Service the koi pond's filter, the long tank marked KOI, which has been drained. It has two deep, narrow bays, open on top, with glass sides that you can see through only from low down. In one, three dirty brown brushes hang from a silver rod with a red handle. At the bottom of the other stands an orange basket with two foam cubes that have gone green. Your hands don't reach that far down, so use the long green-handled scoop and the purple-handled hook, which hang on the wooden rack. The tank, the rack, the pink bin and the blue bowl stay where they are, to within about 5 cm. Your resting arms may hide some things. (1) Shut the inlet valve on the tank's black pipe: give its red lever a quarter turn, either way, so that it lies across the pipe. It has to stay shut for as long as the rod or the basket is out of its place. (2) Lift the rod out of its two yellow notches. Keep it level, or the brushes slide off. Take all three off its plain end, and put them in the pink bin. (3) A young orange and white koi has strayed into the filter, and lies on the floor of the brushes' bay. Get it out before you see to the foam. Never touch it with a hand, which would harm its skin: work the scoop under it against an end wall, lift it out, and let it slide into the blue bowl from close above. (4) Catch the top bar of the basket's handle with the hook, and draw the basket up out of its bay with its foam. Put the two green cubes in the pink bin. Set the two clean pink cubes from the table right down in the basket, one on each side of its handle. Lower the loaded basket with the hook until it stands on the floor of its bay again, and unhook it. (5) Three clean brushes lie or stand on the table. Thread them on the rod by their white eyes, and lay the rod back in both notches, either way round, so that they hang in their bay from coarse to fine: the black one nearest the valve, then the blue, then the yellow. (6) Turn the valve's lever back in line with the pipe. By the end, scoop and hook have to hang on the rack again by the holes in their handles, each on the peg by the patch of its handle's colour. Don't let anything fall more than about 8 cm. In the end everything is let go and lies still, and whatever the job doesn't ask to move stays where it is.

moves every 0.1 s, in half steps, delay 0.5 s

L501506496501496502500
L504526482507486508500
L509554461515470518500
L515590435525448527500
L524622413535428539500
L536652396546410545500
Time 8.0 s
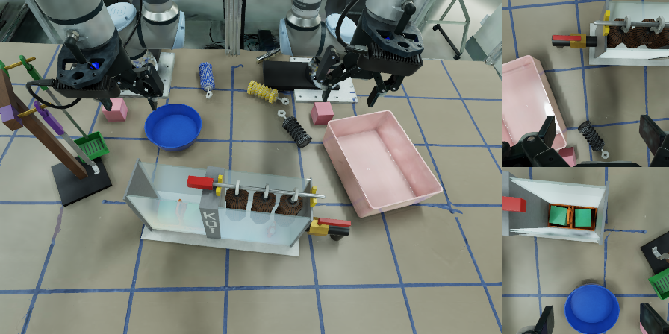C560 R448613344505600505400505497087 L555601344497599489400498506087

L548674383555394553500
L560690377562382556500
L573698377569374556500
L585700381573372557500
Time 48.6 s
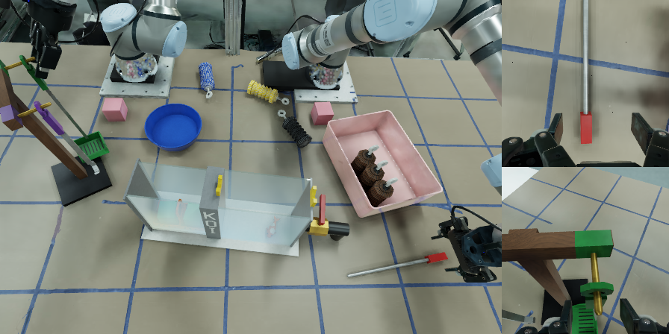C560 R386616373448579469449500586053 L634672288492599509480490597074

R495510498501500502460
R496506499
R497502499500500500460
R498502501500500500470
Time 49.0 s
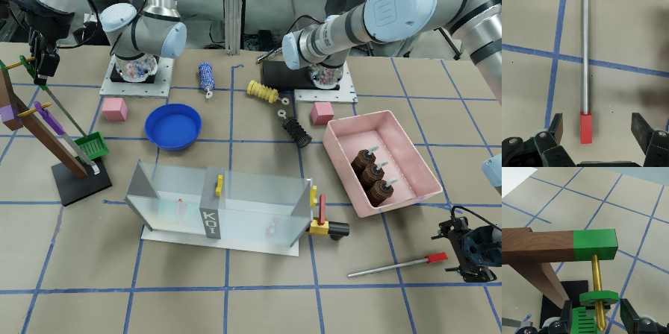C560 R384620372448579469449500586053 L634672288492599509480490597074

R498502501500500500477
R500502500500500500477
R500502500500500500477
hold
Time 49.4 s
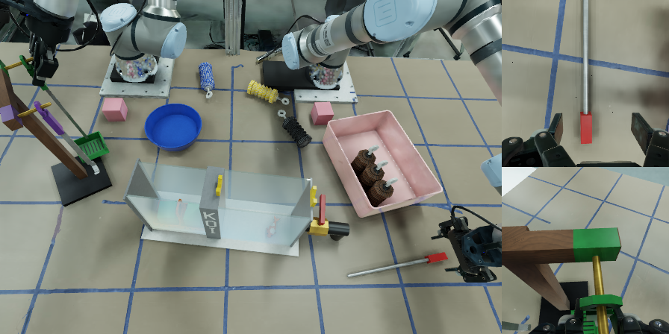C560 R384621371448579469449500586023 L634672288492599509480490597074

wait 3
R506498504
R511496507
R519496512
R525494517
R530494519
R533494520
R533494522
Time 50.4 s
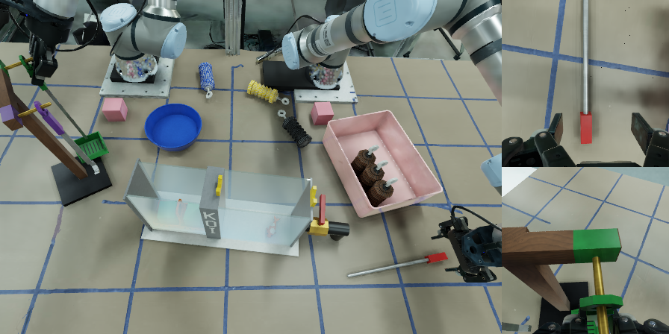C560 R384621371448579469449500586023 L634672288492599509480490597074

R535494522
R535492522
R535492522
R540468524
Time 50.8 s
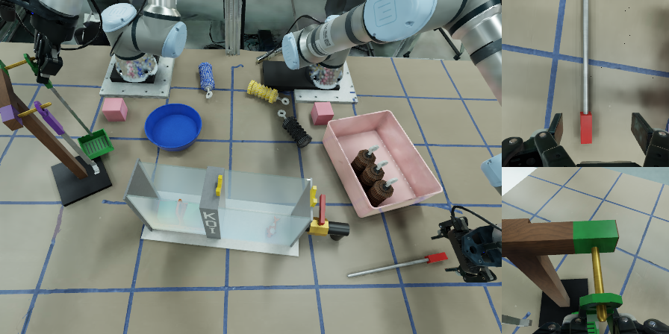C560 R387621373448579469449500586023 L634672288492599509480490597074

R546448528
R546406528
R543372527
R540342524
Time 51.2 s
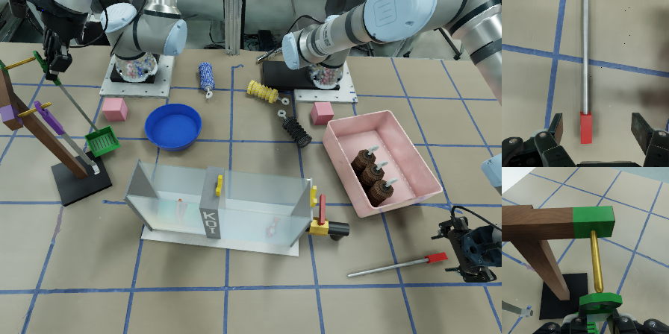C560 R391620376448579469449500586023 L634672288492599509480490597074

R536324523
R528360518
R523366517
R522374515
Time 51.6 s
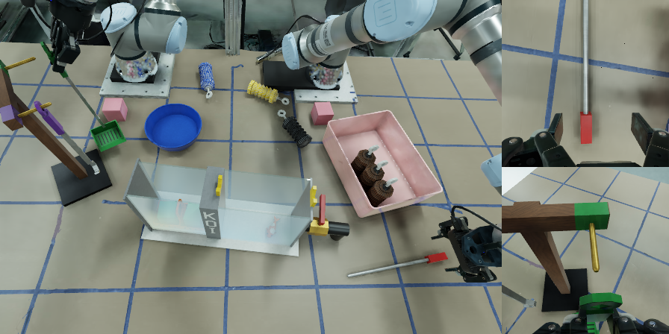C560 R396613379448579469449500586023 L634672288492599509480490597074

R519390512
R517404511
R511432507
R506456504
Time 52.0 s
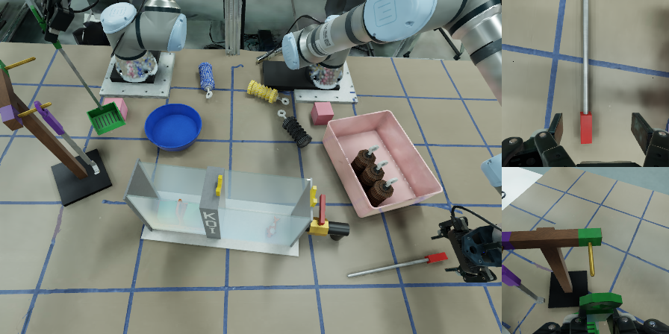C560 R400595381448579469449500586023 L634672288492599509480490597074

R503474503
R501486502
R501492502
R500494500
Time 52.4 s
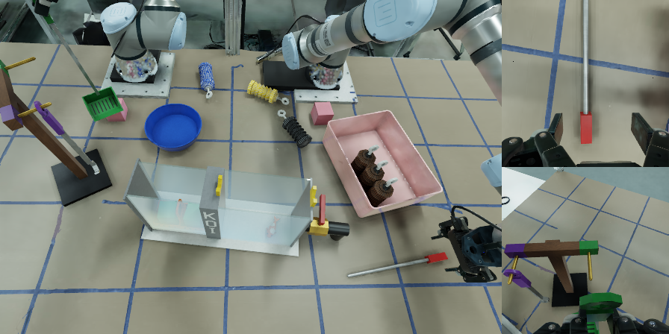C560 R403582382448579469449500586023 L634672288492599509480490597074

hold
hold
R506492492500498500490
R522476465500490500490
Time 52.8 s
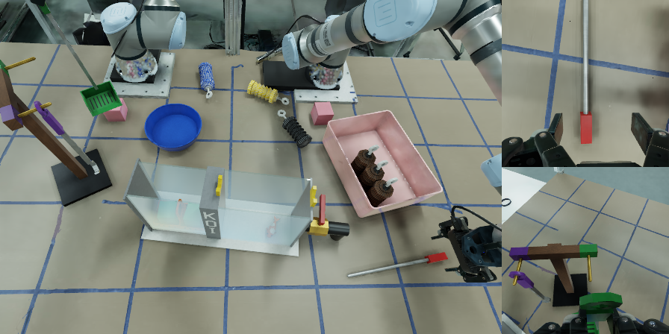C560 R403580383448579469449500586023 L634672288492599509480490597074

R549454423502478499490
R588432376502464499490
R632412326501450497490
R679402286501438497490
R653422325499448498490
R691426308499442498490
R646450361500456500490
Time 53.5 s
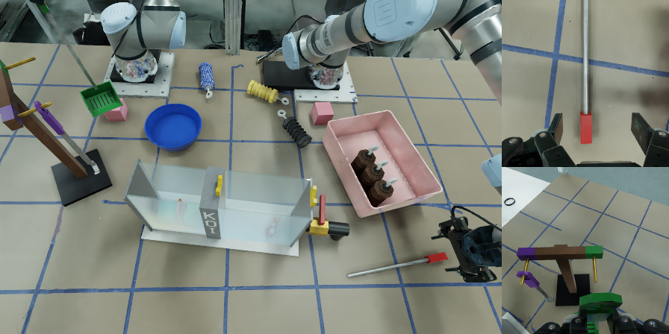C560 R406576377449580467444500583023 L634672288492599509480490597074

R691452339500448500490
R739460324498438501490
R704470356498448501490
R746478350498442501490
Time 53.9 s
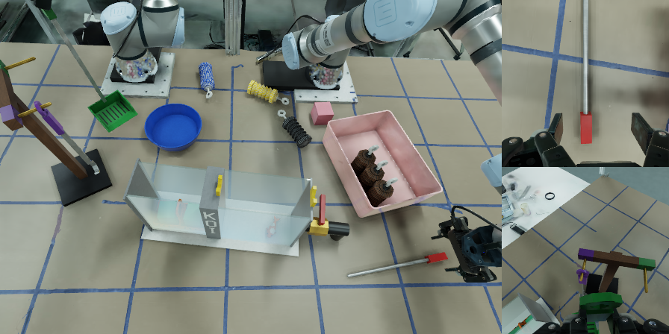C560 R424566355459580456427500568023 L634672288492599509480490597074

R685488394498458501490
R721496392498452501490
R744508397498448501490
R699508421498458501490
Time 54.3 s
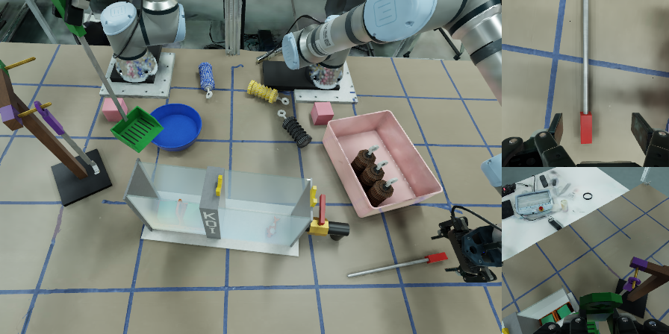C560 R448560335470580448414500550023 L634672288492599509480490597074

R708516429498458501490
R688518444498462501490
R657518457498468501490
R611512473498478501490
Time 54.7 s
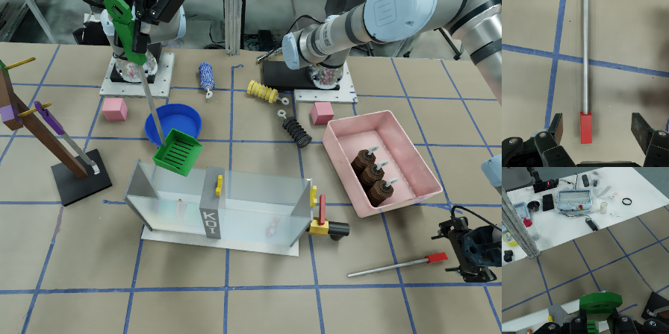C560 R473559321480580443405500532023 L634672288492599509480490597074

R569508484498486501490
R538504493497492499490
R518502496
R510500499
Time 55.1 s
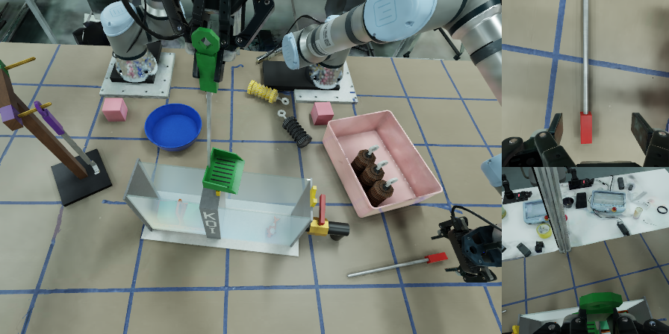C560 R497561312490579440401499516023 L634672288492599509480490597074

R504500499
hold
hold
hold
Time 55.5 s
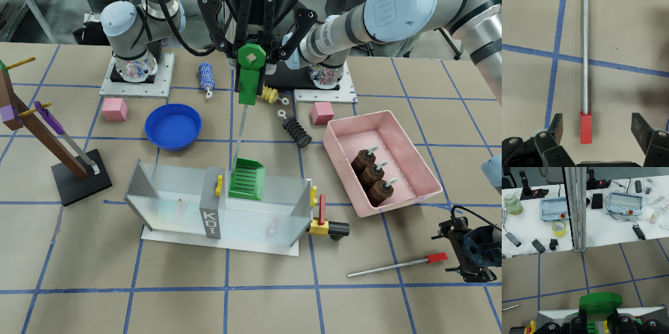C560 R505562310493579439401499510023 L634672288492599509480490597074

hold
R501510502
R501522502497502499490
R501524502
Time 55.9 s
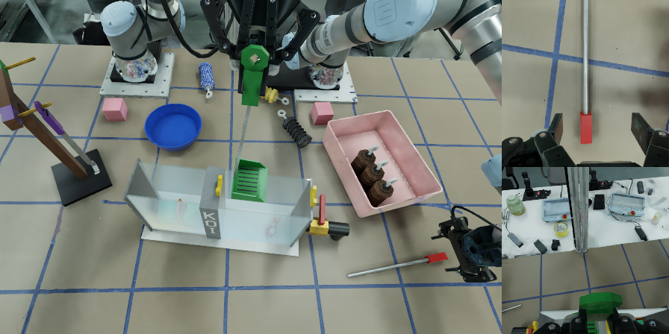C560 R506562310494579438400500509023 L634672288492599509480490597074

R501530502
R501534502496502499490
R501540502
R501540502
R499542503
R499544503
R499546503
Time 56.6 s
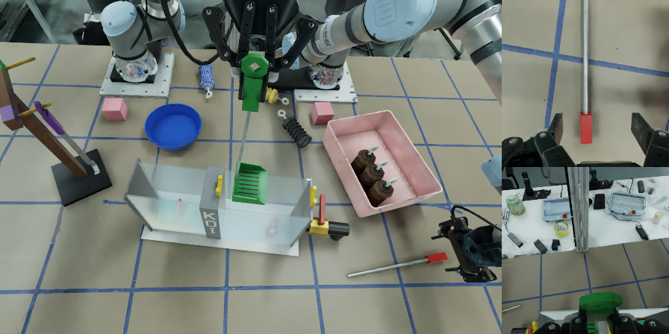C560 R506566310494578438401500510023 L634672288492599509480490597074

R499546503
R501546502
R501546502
R501546502
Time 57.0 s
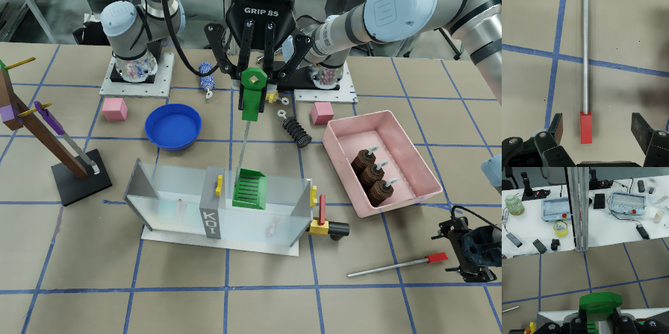C560 R506572310494577437401500510023 L634672288492599509480490597074

R501546502
R501546502
R501546502
R501538502
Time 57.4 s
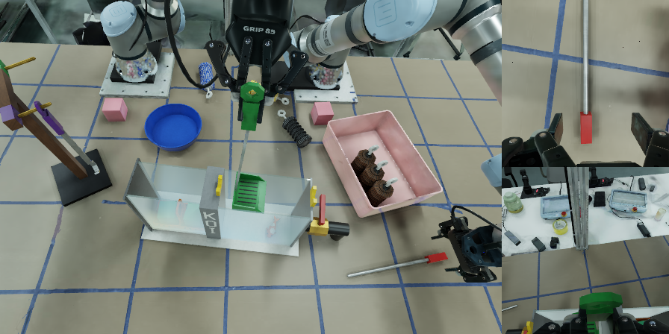C560 R506577310494577437401500510023 L634672288492599509480490597074

R503538501
R503540501
R503542501499500503490
R504546501
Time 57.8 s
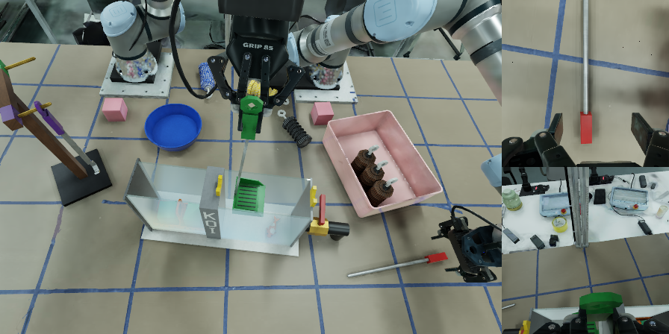C560 R506583310494577437401500510023 L634672288492599509480490597074

R504548501
R504548499
R504550499
R504550499
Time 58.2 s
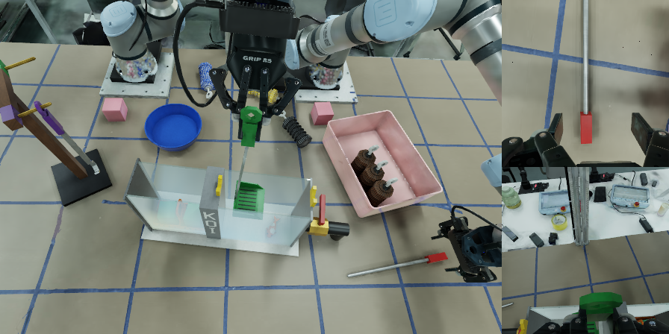C560 R506588310494577437401500510023 L634672288492599509480490597074

R504550499
R504550501501500502490
R504552501
R504550501
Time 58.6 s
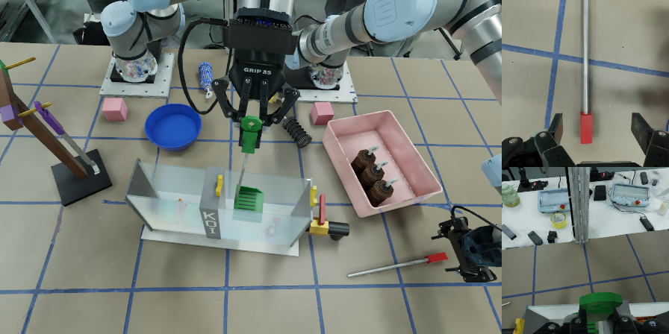C560 R507593310493577437401500510023 L634672288492599509480490597074

R504550501501500504490
R504550501
R504550499
R504552499
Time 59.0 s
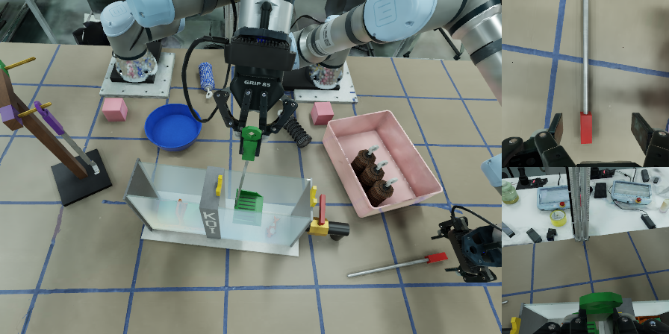C560 R507599310493577437401499510023 L634672288492599509480490597074

R504552499
R504550501
R504550501499500503490
R504550501
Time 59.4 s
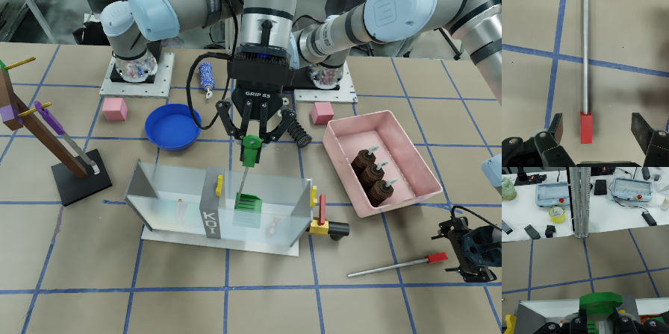C560 R507604310492577437401498510023 L634672288492599509480490597074

R504550501
R506552500
R506552500501500504490
R504548499
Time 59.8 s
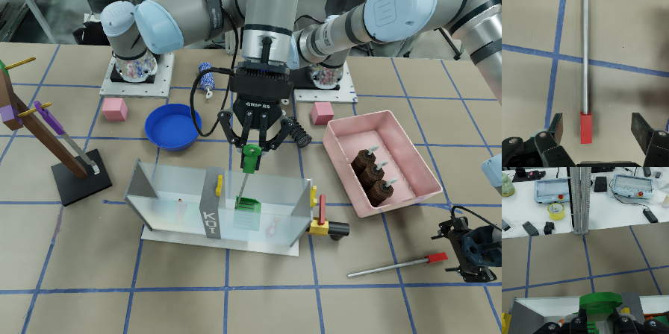C560 R508610310492577437401498510023 L634672288492599509480490597074

R504548499
R504548499
R506548500
R513544500
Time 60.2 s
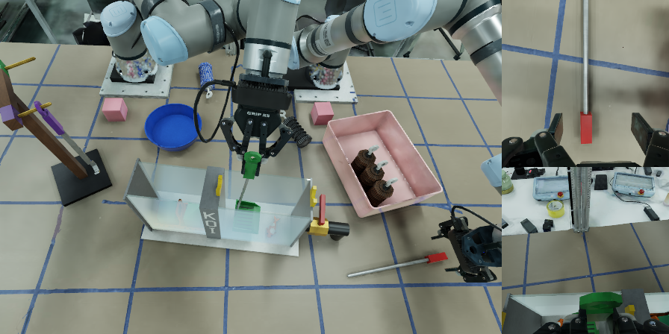C560 R508616310491577437401497510023 L634672288492599509480490597074

R516540498
R527530499
R535520496
R543512495
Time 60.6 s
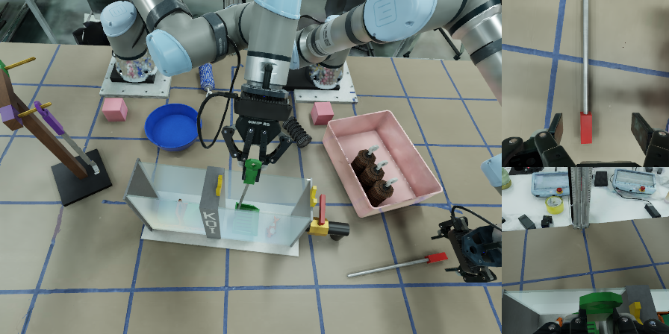C560 R509622310491577437401496510023 L634672288492599509480490597074

R537506496
R539504497
R541502496
R543502495
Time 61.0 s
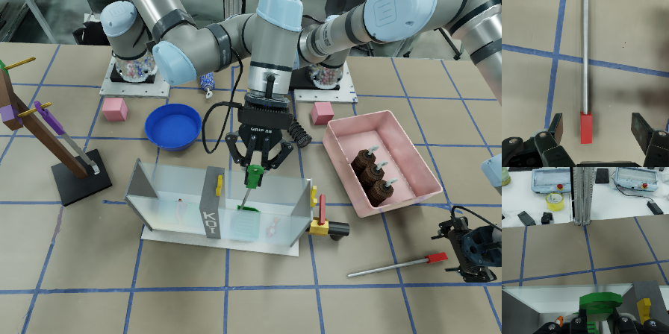C560 R511626310490577437401496510023 L634672288492599509480490597074

R537500496
R539500497
R541500496
R545502497
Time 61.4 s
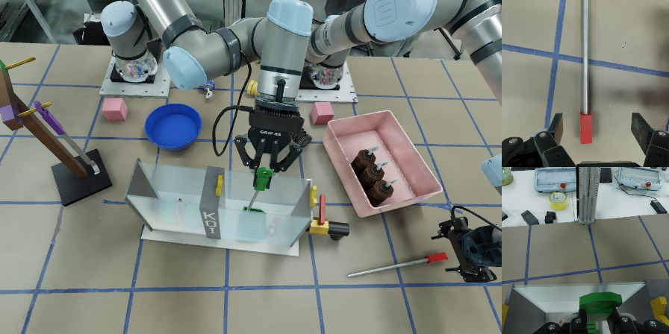C560 R516627310491577437401496510023 L634672288492599509480490597074

R537502497
R535502496
R533502497
R533500497
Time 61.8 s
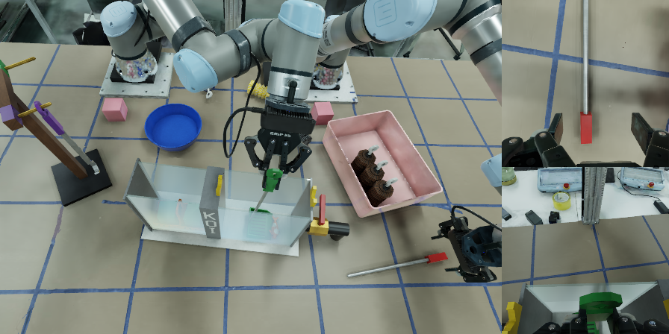C560 R521627309491577437401496510023 L634672288492599509480490597074

R535500496
R535500496
R533500497
R533502497
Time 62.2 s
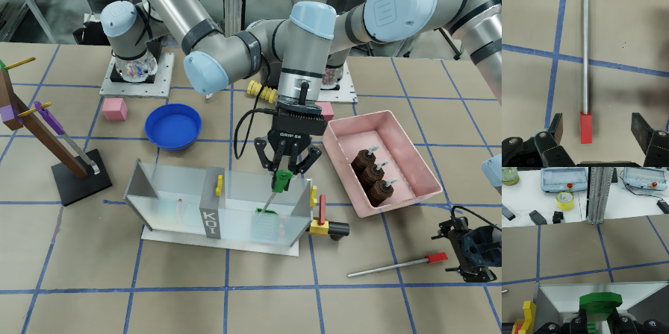C560 R525627309491577437401496510023 L634672288492599509480490597074

R531502498
R512502498499500496490
R494502500499500492490
R484500502499500490490
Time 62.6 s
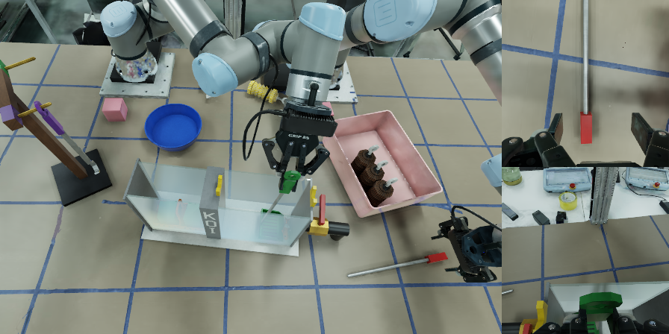C560 R529627308491577437401496510023 L634672288492599509480490597074

R469500502499500485490
R463496503498502484490
R457496505498502482490
R457496505498502482490
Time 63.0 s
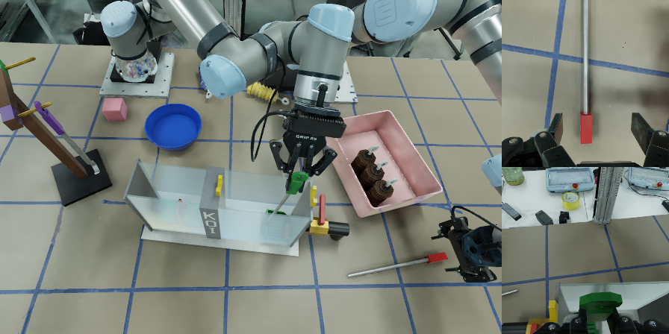C560 R532627308491577437401496510023 L634672288492599509480490597074

R455496505497500480490
R455496503497500480490
R453496504497500480490
R455496503497500480490
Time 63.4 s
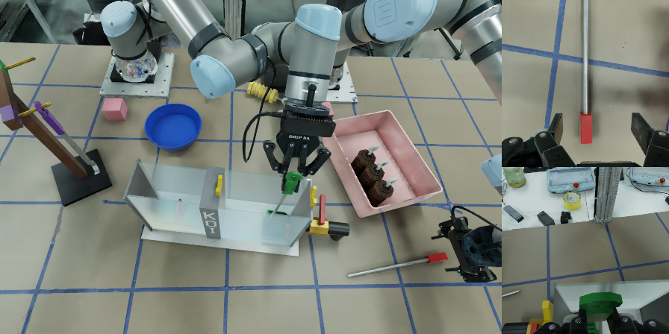C560 R528627308495577437401502510023 L634672288492599509480490597074

R455494505498500482490
R455490505498500482490
R453486506498500482490
R459486504498500484490
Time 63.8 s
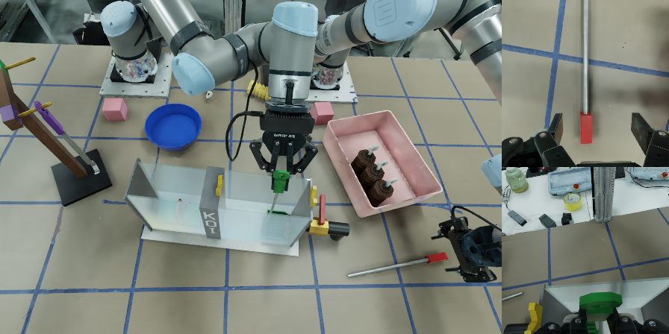C560 R523627309502577436401511510023 L634672288492599509480490597074

R461464503497500486490
R465444504499500490490
R469422502499500492490
R473406503
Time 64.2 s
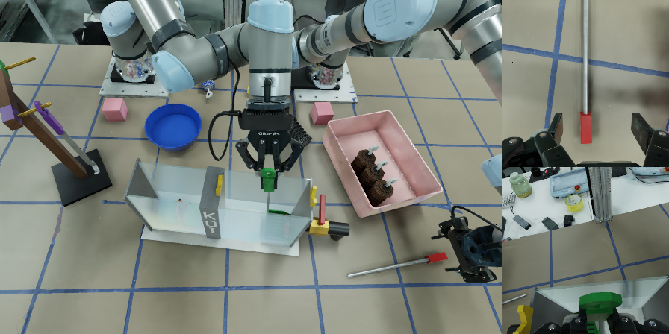C560 R518627309508576435402518510023 L634672288492599509480490597074

R475388502
R477372502498500494490
R477360502499500492490
R477350502499500492490
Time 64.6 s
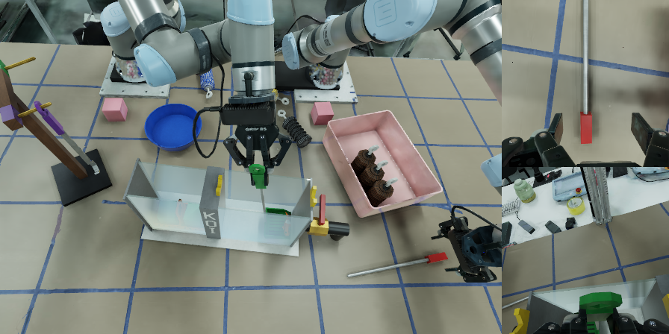C560 R513622310512575435403524510023 L634672288492599509480490597074

R477346502499500490490
R475342502499500490490
R475342502499500490490
R475342502499500490490
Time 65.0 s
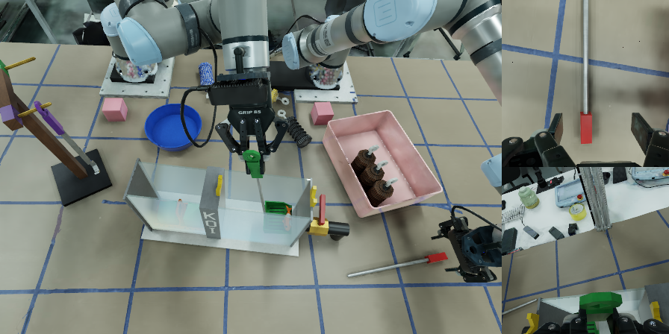C560 R510609310513575435404526510023 L634672288492599509480490597074

R476346504499502492490
R478352504499502492490
R482376502499502492490
R484398503500500494490
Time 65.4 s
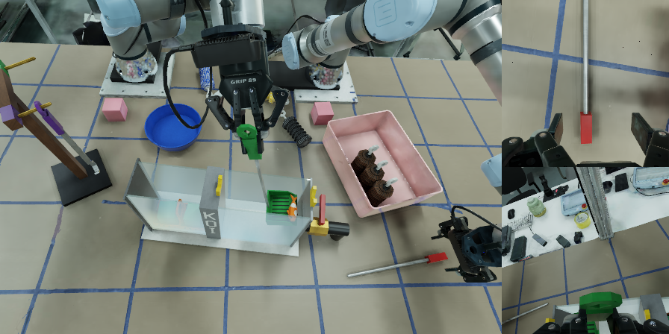C560 R508591310516574435405530509023 L634672288492599509480490597074

R488430502
R492456503
R496474501
R498486501
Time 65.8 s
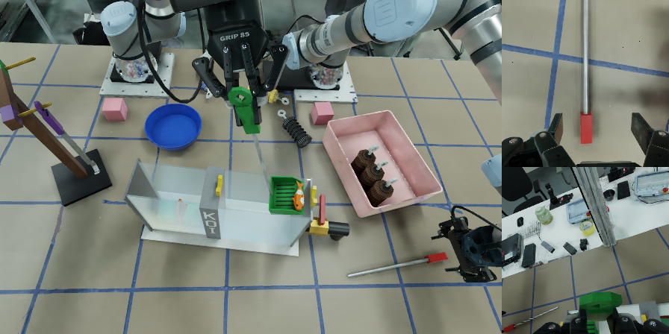C560 R505573310519573434406533510023 L634672288492599509480490597074

R498492501
hold
hold
hold
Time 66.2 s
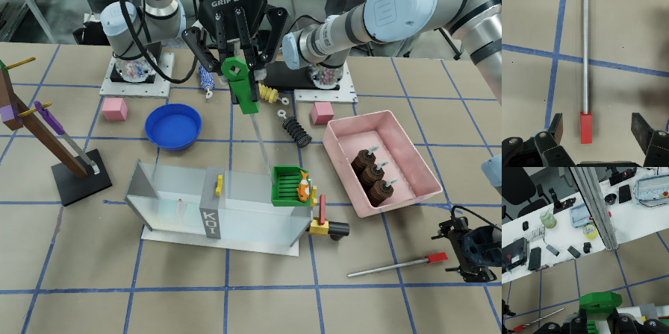C560 R504565311520573434407535510023 L634672288492599509480490597074

hold
hold
hold
R490502508
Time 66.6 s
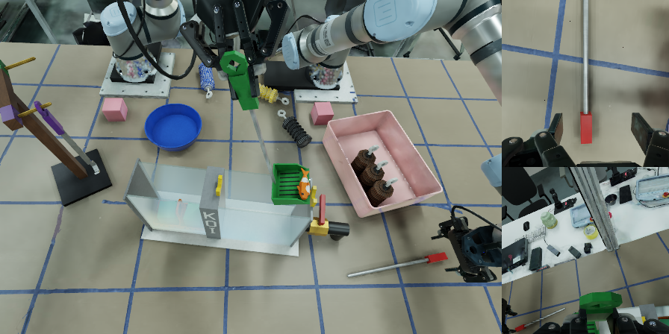C560 R504564311520573434407535509023 L634672288492599509480490597074

R464498532501504502490
R427494570499508504490
R382494616500512506490
R341502662501516508490
R311518703503518509490
R347522666503516508490
R339544686503516509490
R335568700503518509490
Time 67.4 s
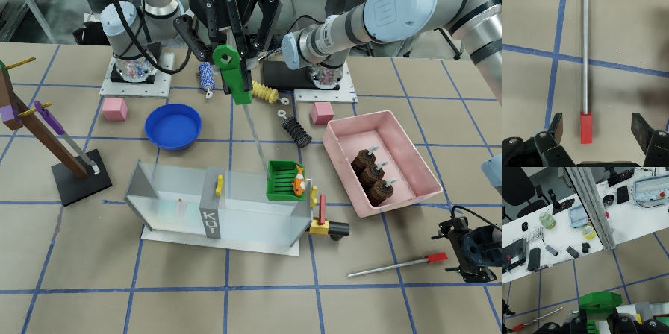C560 R498564316519573434407534511023 L634672288492599509480490597074

R370560660503514508490
R365582675503516509490
R371600675505516509490
R375614675505516509490
